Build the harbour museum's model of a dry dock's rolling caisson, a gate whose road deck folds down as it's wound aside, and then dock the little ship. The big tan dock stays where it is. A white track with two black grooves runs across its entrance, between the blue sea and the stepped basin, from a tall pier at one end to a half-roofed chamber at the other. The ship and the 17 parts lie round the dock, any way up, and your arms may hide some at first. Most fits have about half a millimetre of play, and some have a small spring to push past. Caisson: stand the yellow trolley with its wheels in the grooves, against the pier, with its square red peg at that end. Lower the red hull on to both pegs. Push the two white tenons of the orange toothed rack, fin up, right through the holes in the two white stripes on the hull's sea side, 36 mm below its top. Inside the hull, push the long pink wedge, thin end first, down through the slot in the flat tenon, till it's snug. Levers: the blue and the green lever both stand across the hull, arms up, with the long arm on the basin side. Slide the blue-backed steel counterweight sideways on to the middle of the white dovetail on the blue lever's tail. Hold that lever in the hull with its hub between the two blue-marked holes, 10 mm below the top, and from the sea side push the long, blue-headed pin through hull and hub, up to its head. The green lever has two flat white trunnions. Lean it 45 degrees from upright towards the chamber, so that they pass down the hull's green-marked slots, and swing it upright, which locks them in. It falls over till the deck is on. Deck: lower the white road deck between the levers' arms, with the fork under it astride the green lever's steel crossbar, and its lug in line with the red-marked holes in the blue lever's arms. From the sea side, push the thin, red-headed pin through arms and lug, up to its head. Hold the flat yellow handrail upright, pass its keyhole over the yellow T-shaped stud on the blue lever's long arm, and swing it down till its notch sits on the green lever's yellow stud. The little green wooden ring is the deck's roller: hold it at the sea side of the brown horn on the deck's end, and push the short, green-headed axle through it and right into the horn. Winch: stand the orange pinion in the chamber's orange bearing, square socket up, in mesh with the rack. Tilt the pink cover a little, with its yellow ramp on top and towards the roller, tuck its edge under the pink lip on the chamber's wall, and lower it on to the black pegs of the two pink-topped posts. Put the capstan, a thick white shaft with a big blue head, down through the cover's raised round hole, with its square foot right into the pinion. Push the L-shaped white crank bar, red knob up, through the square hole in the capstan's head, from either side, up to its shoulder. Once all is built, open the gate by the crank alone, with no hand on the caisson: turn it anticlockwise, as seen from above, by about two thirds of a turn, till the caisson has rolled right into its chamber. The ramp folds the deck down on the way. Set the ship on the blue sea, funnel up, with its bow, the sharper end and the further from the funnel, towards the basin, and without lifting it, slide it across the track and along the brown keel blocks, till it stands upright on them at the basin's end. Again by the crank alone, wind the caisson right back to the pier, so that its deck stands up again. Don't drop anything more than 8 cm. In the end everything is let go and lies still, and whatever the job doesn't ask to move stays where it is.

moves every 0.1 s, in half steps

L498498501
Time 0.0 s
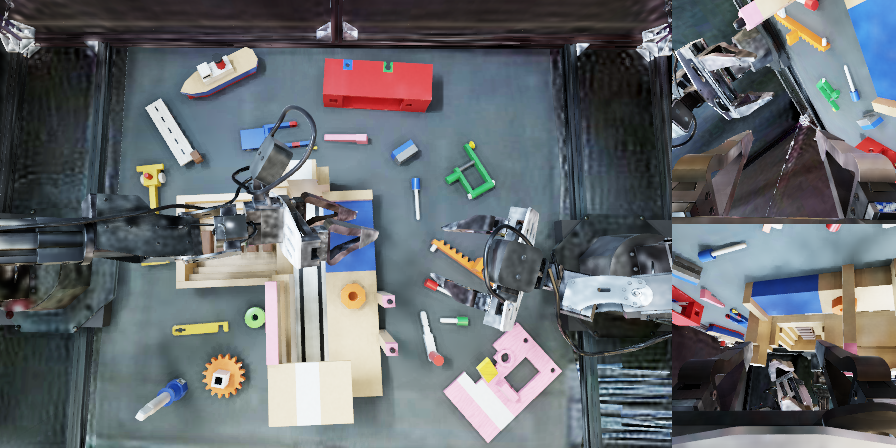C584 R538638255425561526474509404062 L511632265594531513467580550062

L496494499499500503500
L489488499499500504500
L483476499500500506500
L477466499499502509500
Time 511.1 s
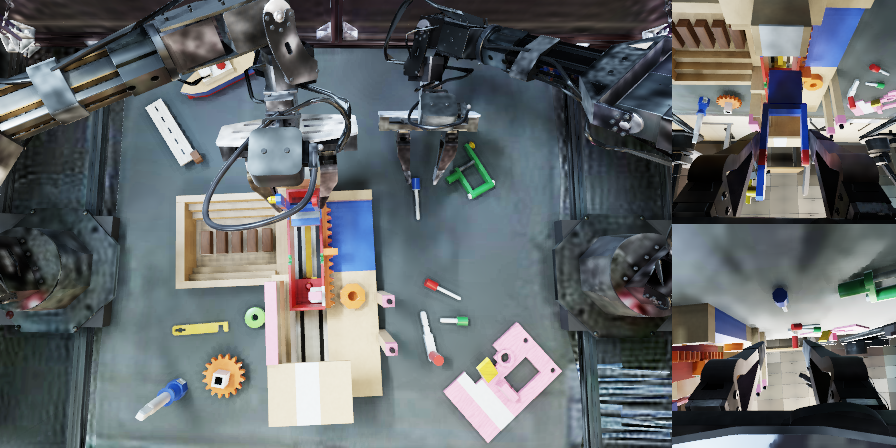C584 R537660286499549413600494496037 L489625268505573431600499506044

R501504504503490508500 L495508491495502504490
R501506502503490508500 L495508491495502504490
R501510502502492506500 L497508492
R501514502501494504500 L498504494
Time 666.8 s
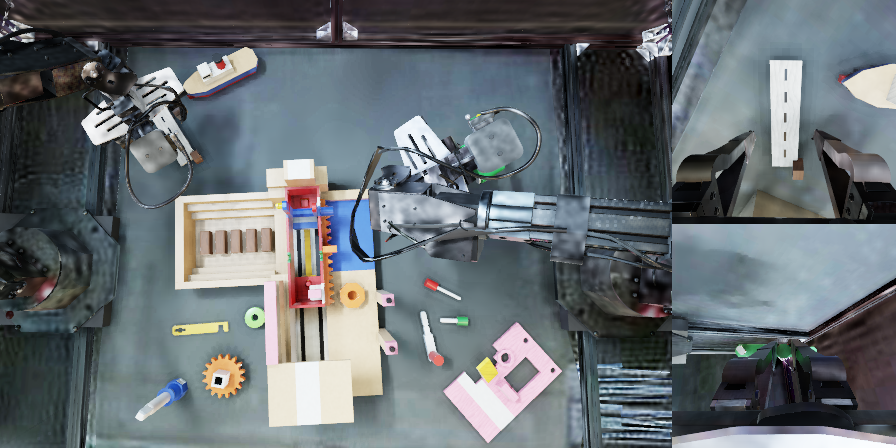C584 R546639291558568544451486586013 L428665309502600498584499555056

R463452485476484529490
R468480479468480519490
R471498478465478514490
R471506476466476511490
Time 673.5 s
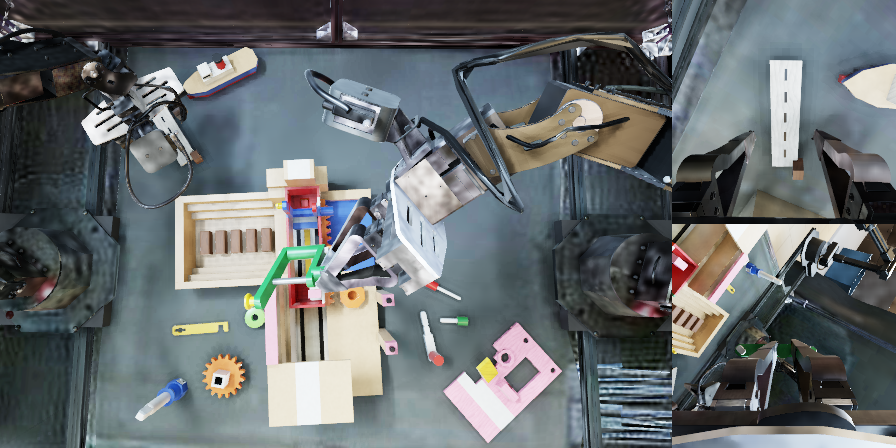C584 R498588248425548454484420443013 L428665309502600498584499555056

R485492494506490536490
R487536494500494525490
R488566496496496514490
R489578497494498506490
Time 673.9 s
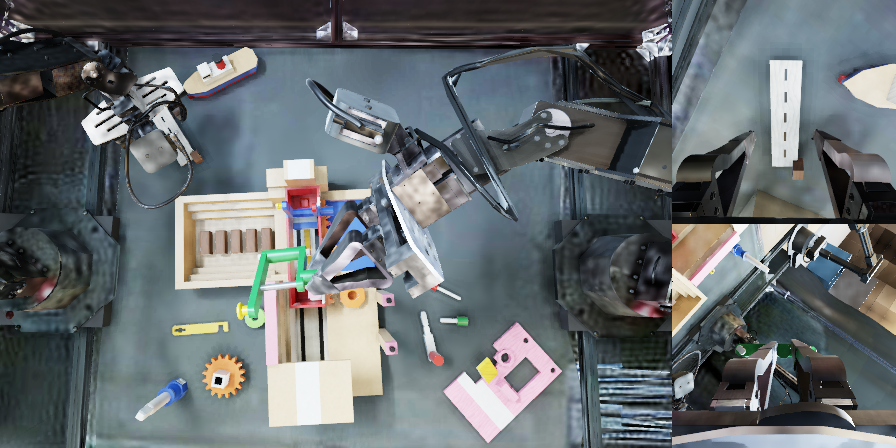C584 R495592247420536452501421439013 L428665309502600498584499555056

R493584498494500500490
R497588499493502498490
R499590498494502496490
R504590499494502496490
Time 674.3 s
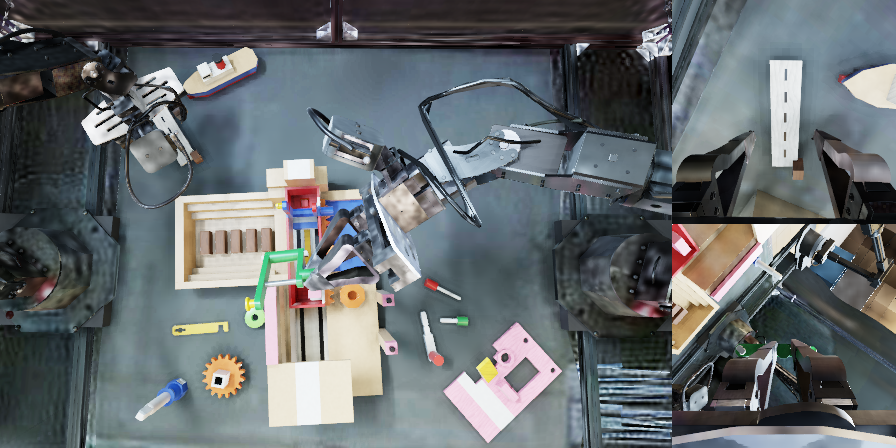C584 R494604247420535452501420440013 L428665309502600498584499555056

R508592497495502497490
R509574497496502495490
R512568498496504495490
R513566500496504495490
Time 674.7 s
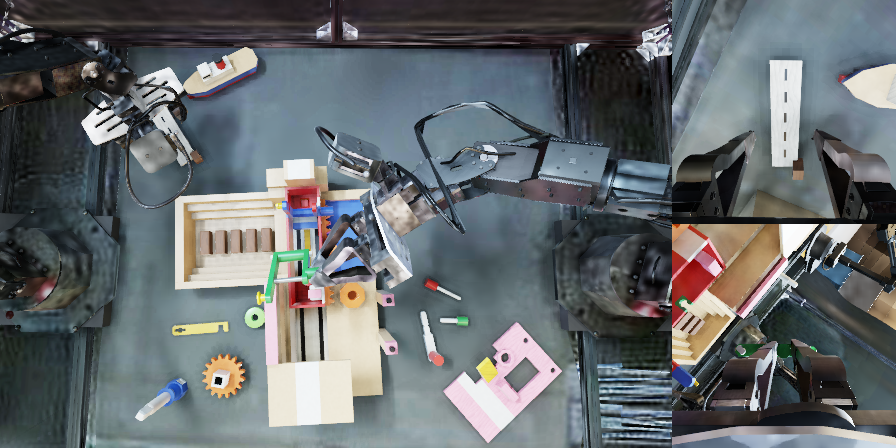C584 R495617248419535453500420440013 L428665309502600498584499555056

R512554498496504495490
R512548498496502495490
R511546496499502496490
R511544496
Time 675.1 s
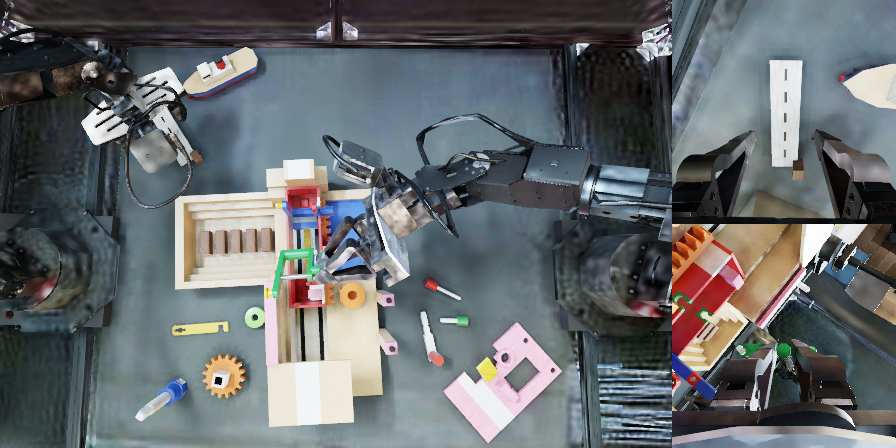C584 R495624249418536455498421439013 L428665309502600498584499555056

R511538494
R511532494
R511530494
R508524493
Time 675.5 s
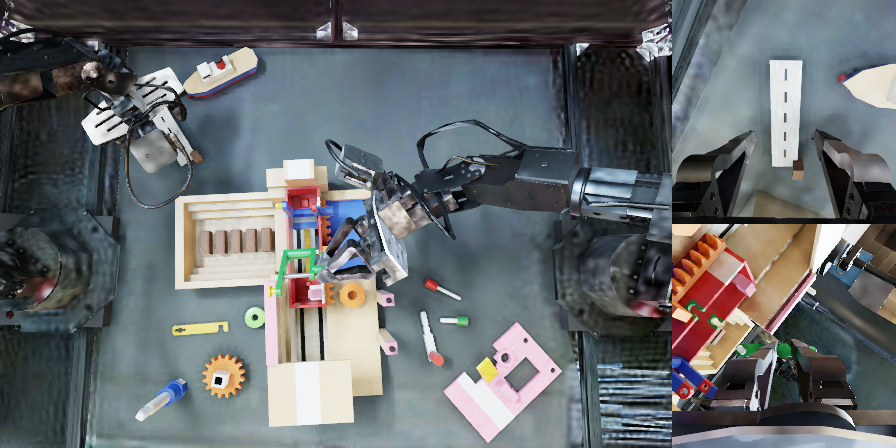C584 R496628249418537456498421439013 L428665309502600498584499555056

R508526493
R510526492
R510522492
R510518492
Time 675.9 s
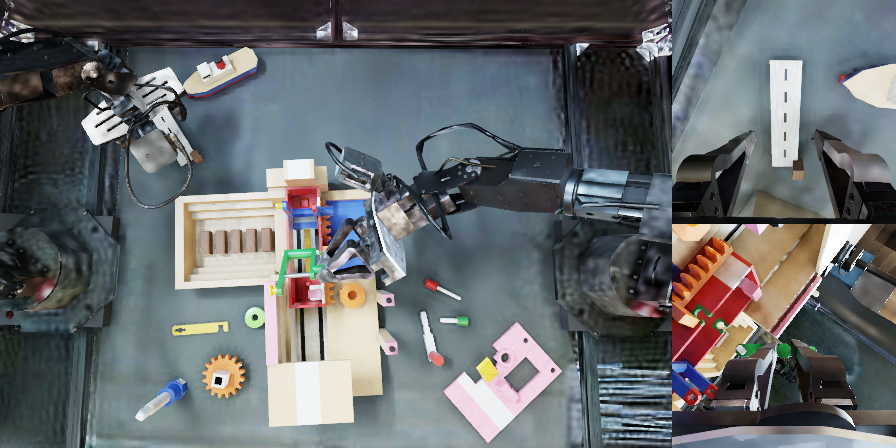C584 R496630249418537456498421439013 L428665309502600498584499555056

R510518492
R510514492
R510514492
R510512492
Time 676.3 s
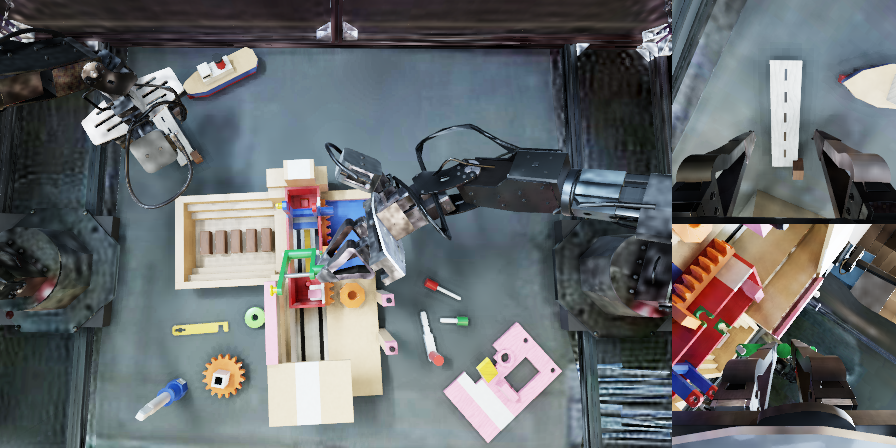C584 R496631249418537456497421439013 L428665309502600498584499555056

R510512492
R510512492
R510512492
R510510492
R510510492
R507506496
R505506496
R506506494
R505506496
R505506496
R505506496
R505506496
R505506496
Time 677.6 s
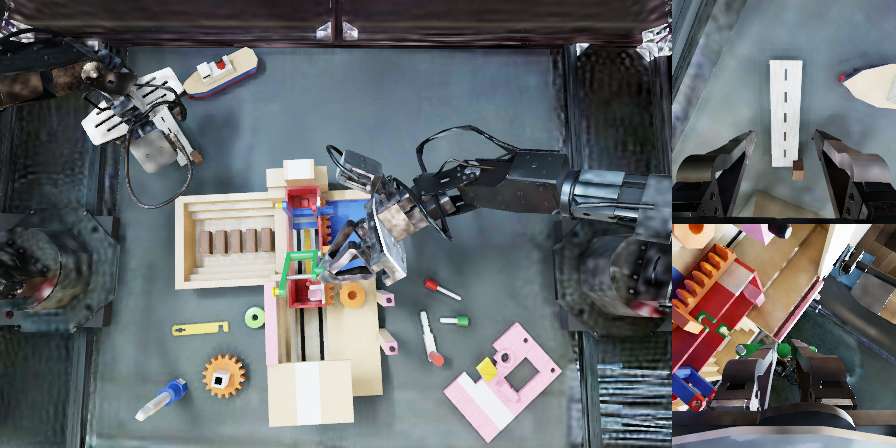C584 R496632248419537455497420440013 L428665309502600498584499555056

R505504496
R503502497
hold
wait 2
R502510499
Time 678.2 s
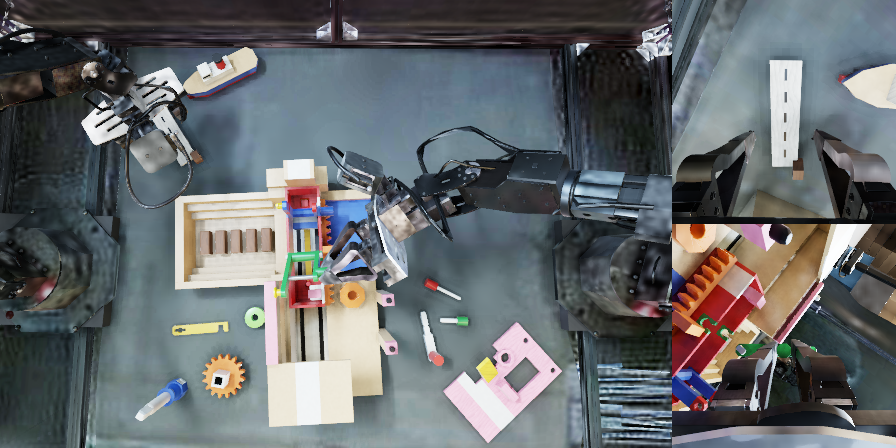C584 R497632248419537455497420440013 L428665309502600498584499555056

R502518499
R502516499
R500514500500502500490
R501516502
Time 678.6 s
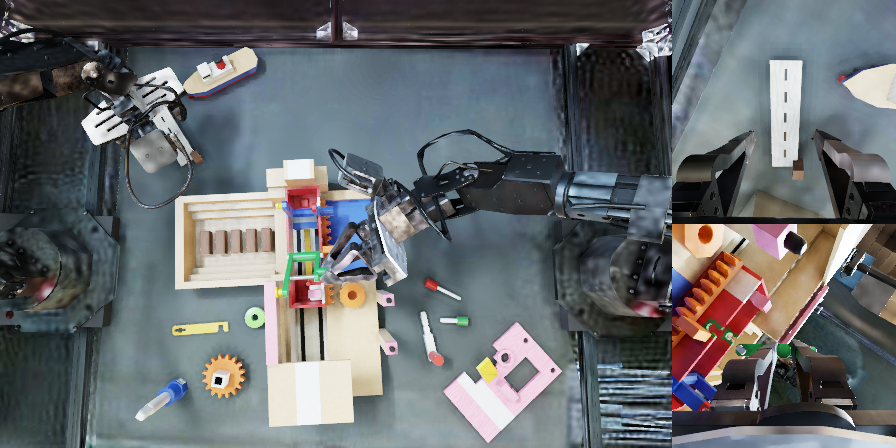C584 R497635248419537455497420440013 L428665309502600498584499555056

R502520499
R500518500
R502518499
R502512499
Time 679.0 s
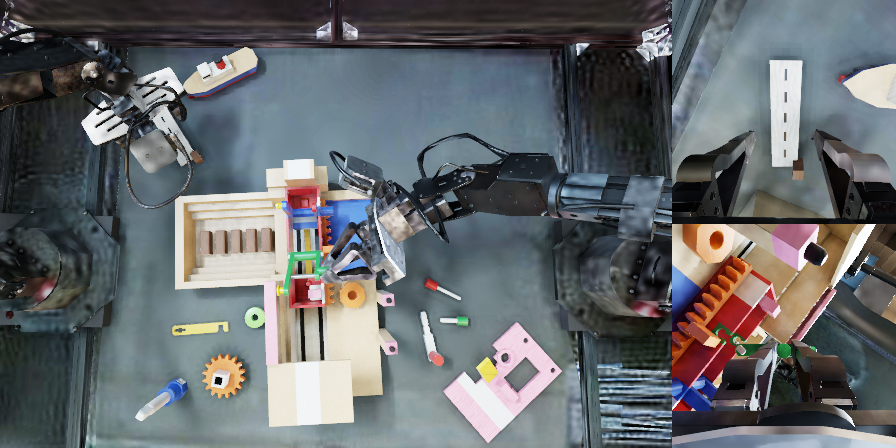C584 R497638249418537456497420439013 L428665309502600498584499555056

R502510499
R500506500
R500504500
hold
